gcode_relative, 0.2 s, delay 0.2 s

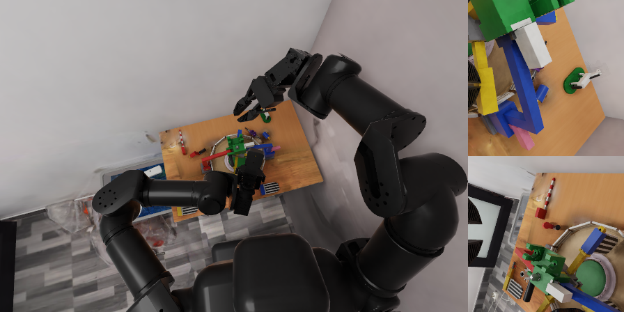R 489 -9 303, -8 64 -77, -93 -33 -18, 14. L 392 -50 107, 64 -30 -71, -43 -90 -1, 2. Camera 163 52 908, 31 -4 -95, -15 -99 -1

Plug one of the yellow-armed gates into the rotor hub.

T1 G91 G1 X0.0 Y0.0 Z0.0 A0.0 B0.0 C0.0 S15.1
T2 G91 G1 X4.2 Y-1.2 Z0.3 A0.6 B-0.1 C0.6 S1.1
